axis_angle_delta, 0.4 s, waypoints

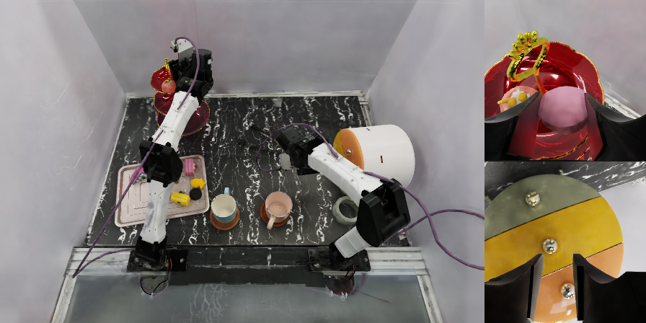R 297 -273 166, 40 -47 -79, 91 11 40, 33. L 616 243 269, 75 62 -22, 63 -77 -1, 45. Camera -168 -4 953, 51 2 -86, 0 -100 -2

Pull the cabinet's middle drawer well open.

right position: 0.0 0.0 0.0; rotation: -0.53 0.85 0.00 0.1; gripper: 4.0
left position: 0.0 0.0 0.0; rotation: 0.61 0.74 -0.30 0.3; gripper: 5.9
